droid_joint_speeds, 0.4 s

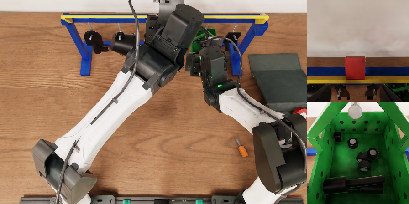R joints 19 105 59 12 16 12, 483 -142 132, 83 -2 -56, -3 -100 0, 88. L joints -41 105 109 -34 -36 -19, 460 -2 363, 90 0 -43, 0 -100 0, 50. Camera 42 35 898, 34 -1 -94, 0 -100 0

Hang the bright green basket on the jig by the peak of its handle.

[-0.01, 0.03, -0.01, 0.05, -0.02, 0.00, 0.51, 0.00, 0.00, 0.00, 0.00, 0.00, 0.00, 0.47]
